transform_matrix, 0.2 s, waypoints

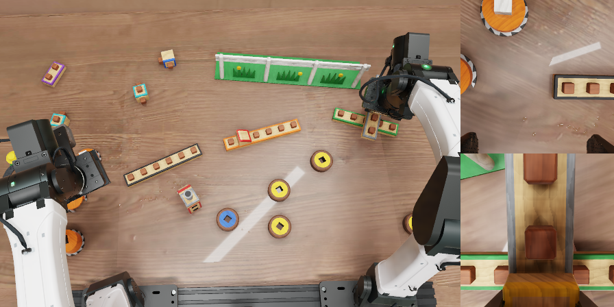R 414 -309 98, 31 -8 -95, -32 -95 -2, 31. L 240 314 164, 37 2 -93, 39 -91 14, 57. Camera 20 38 903, 33 -1 -94, -2 -100 0
right matrix: 0.897 -0.315 0.310 0.414 -0.306 -0.949 -0.080 -0.309 0.320 -0.023 -0.947 0.098; gripper: 0.031
left matrix: 0.839 0.394 0.374 0.240 0.418 -0.908 0.019 0.314 0.348 0.140 -0.927 0.164; gripper: 0.057

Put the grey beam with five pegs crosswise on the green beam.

right matrix: 0.904 -0.312 0.293 0.412 -0.300 -0.950 -0.088 -0.306 0.306 -0.008 -0.952 0.080; gripper: 0.000
left matrix: 0.841 0.395 0.369 0.240 0.420 -0.908 0.016 0.314 0.341 0.142 -0.929 0.164; gripper: 0.058
